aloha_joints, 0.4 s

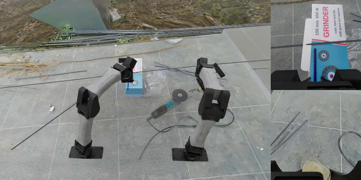R joints -9 110 93 -54 37 60, 400 -442 120, 16 -63 -76, -97 -25 0, 60. L joints -32 120 112 -50 -19 -29, 439 70 130, 59 1 -80, 3 -100 1, 24. Camera -198 -22 946, 57 4 -82, 3 -100 -3
[-0.565, 2.093, 1.949, -0.870, -0.330, -0.503, 0.33, -0.157, 1.913, 1.621, -0.946, 0.641, 1.049, 0.81]

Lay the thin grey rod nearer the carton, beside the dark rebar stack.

[-0.484, 1.965, 1.918, -1.114, -0.422, -0.768, 0.33, 0.089, 1.799, 1.668, -0.912, 0.491, 0.710, 0.60]
